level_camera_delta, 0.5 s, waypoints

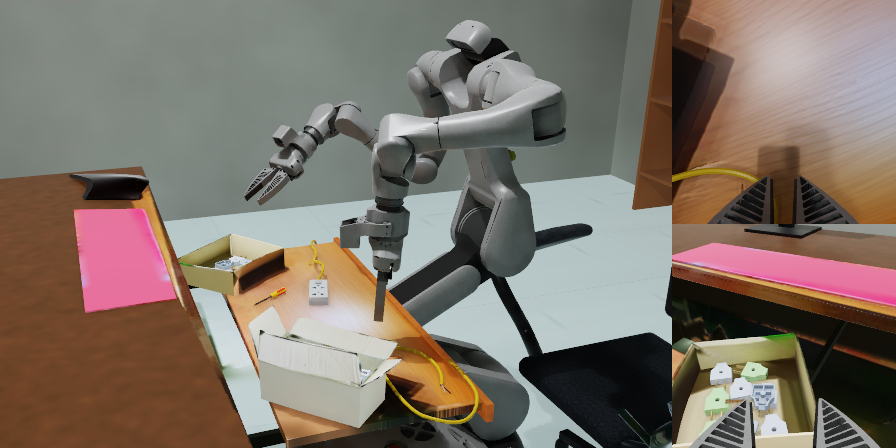R -220 650 1997, -58 50 -65, -74 0 67, 45. L 91 737 1469, -6 100 0, 9 0 100, 15. Camera 818, 0 34 94, 100 0 0

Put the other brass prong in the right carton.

R500500500500500500502 L547546454500493494502
